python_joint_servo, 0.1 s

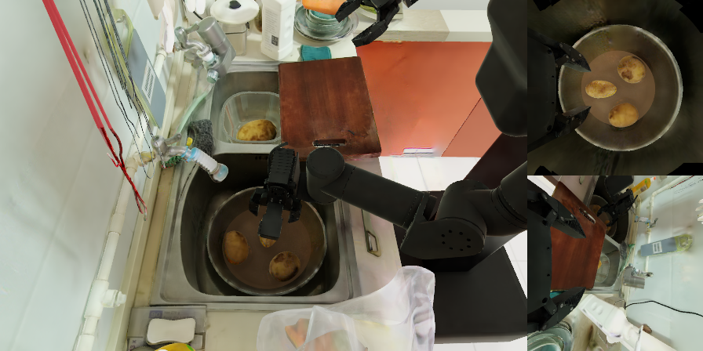R joints 61 -8 -46 -160 -30 43 30, 267 -330 380, 78 23 -59, 28 -96 -1, 108. L joints -22 4 -35 -74 110 -19 79, 436 68 100, 5 -9 -99, 98 -19 7, 84. Camera 461 522 957, 0 -56 -83, -100 -1 0
right.servo_j([1.069, -0.148, -0.804, -2.787, -0.517, 0.751, 0.518])
right.gripper.move(0.108)
left.servo_j([-0.376, 0.069, -0.604, -1.285, 1.919, -0.333, 1.386])
left.gripper.move(0.084)

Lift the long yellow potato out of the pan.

right.servo_j([1.064, -0.152, -0.803, -2.789, -0.518, 0.757, 0.514])
left.servo_j([-0.381, 0.064, -0.608, -1.262, 1.925, -0.331, 1.367])
left.gripper.move(0.077)
